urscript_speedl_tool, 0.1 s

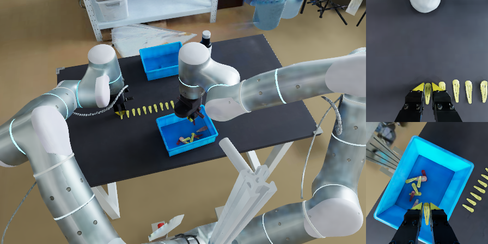R 35 991 650, 0 100 -1, -71 0 70, 12. L -292 1079 738, 0 100 0, 98 0 20, 12. Camera 1091, 0 85 53, 100 0 0

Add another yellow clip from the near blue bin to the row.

speedl(in_tool([-0.026, 0.147, 0.000, -0.02, 0.00, 1.73]), a=5) # right
rq_move(234) # right
speedl(in_tool([0.000, 0.000, 0.000, 0.00, 0.00, 0.00]), a=5) # left
rq_move(235) # left
